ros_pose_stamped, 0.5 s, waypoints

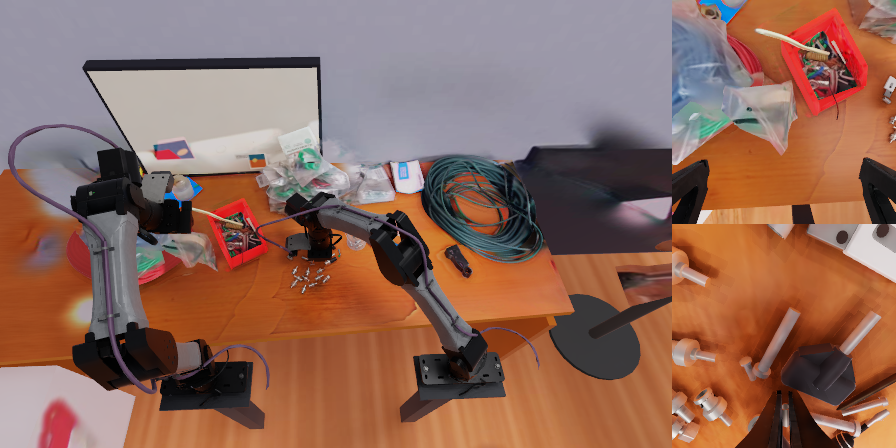R 330 29 13, 0 -1 -100, 100 -2 0, 4. L 272 359 297, 44 0 -90, 0 -100 0, 90. Camera -199 16 977, 56 -3 -83, -4 -100 1
right_pose: {position: {x: 0.3300, y: 0.0290, z: 0.0130}, orientation: {x: 0.715, y: 0.699, z: -0.003, w: 0.002}}
right_gripper: {position: 0.0037}
left_pose: {position: {x: 0.2722, y: 0.3589, z: 0.2974}, orientation: {x: 0.974, y: 0.002, z: 0.225, w: 0.001}}
left_gripper: {position: 0.0896}

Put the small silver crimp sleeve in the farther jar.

right_pose: {position: {x: 0.3300, y: 0.0290, z: 0.0530}, orientation: {x: 0.713, y: 0.701, z: -0.009, w: 0.001}}
right_gripper: {position: 0.0000}
left_pose: {position: {x: 0.2722, y: 0.3589, z: 0.2975}, orientation: {x: 0.974, y: 0.002, z: 0.225, w: 0.001}}
